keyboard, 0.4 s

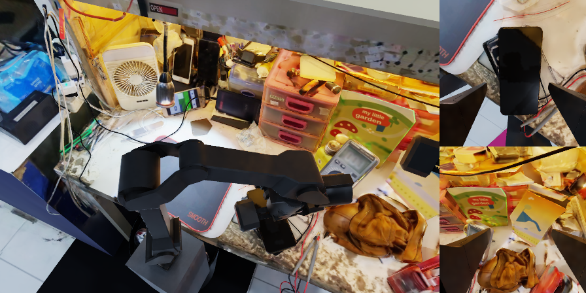R 417 440 274, 37 63 68, 88 -1 -47, 86. L 112 638 260, -6 98 19, 97 1 25, 86. Camera 720, -2 81 58, 100 2 0

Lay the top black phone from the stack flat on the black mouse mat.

L> d1 f5 w3 x1
